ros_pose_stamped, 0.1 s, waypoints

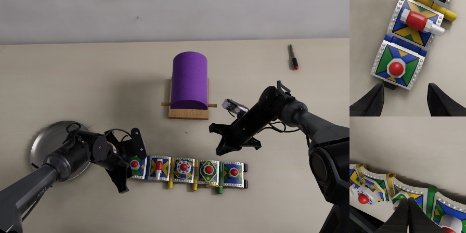R 282 -109 67, -27 51 -82, -13 -86 -50, 0. L 228 153 91, 8 -20 -98, -95 -32 -1, 47. Camera 10 -1 872, 43 3 -90, 1 -100 -3
right_pose: {position: {x: 0.2821, y: -0.1093, z: 0.0666}, orientation: {x: -0.952, y: 0.027, z: 0.150, w: 0.264}}
right_gripper: {position: 0.0000}
left_pose: {position: {x: 0.2282, y: 0.1530, z: 0.0915}, orientation: {x: 0.806, y: -0.582, z: 0.091, w: 0.060}}
left_gripper: {position: 0.0469}

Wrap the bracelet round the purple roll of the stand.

right_pose: {position: {x: 0.2819, y: -0.1088, z: 0.0669}, orientation: {x: -0.952, y: 0.028, z: 0.149, w: 0.264}}
left_pose: {position: {x: 0.2340, y: 0.1546, z: 0.0968}, orientation: {x: 0.807, y: -0.579, z: 0.099, w: 0.055}}
left_gripper: {position: 0.0484}
